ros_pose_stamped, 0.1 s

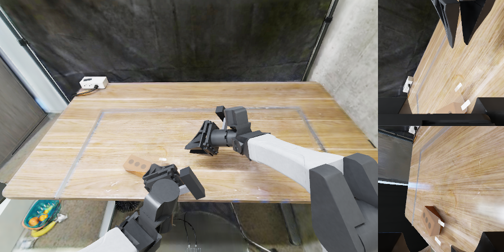R 434 34 112, 37 81 -46, 10 -53 -84, 29. L 347 144 124, 96 2 -28, -25 -44 -86, 29. Camera 64 27 627, 69 2 -73, 1 -100 -2
right_pose: {position: {x: 0.4339, y: 0.0342, z: 0.1121}, orientation: {x: -0.854, y: 0.047, z: -0.189, w: 0.482}}
right_gripper: {position: 0.0293}
left_pose: {position: {x: 0.3472, y: 0.1444, z: 0.1242}, orientation: {x: -0.683, y: 0.419, z: -0.503, w: 0.324}}
left_gripper: {position: 0.0290}

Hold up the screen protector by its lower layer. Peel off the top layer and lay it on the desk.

right_pose: {position: {x: 0.4355, y: 0.0675, z: 0.0846}, orientation: {x: -0.831, y: 0.066, z: -0.115, w: 0.540}}
right_gripper: {position: 0.0297}
left_pose: {position: {x: 0.3404, y: 0.1453, z: 0.0931}, orientation: {x: -0.635, y: 0.490, z: -0.461, w: 0.379}}
left_gripper: {position: 0.0295}
